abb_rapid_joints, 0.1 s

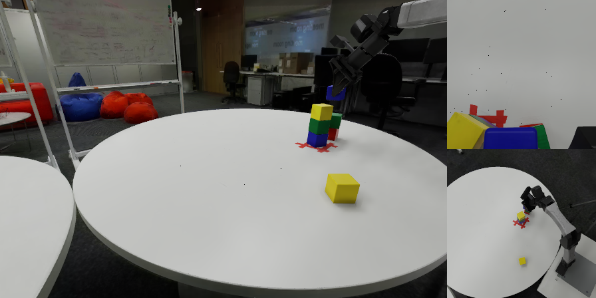R joints -25 118 116 -51 -20 -22, 475 -174 184, 65 7 -75, 7 -100 -3, 47. Camera 151 660 303, 69 -61 -39, -66 -75 -1
MoveAbsJ [-24.8,118.2,115.8,-50.6,-19.6,-21.7], vmax, fine, tool0;
g_MoveTo 47.1;

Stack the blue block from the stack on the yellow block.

MoveAbsJ [-19.0,110.6,108.9,-44.8,-5.3,-4.4], vmax, fine, tool0;
g_MoveTo 35.5;
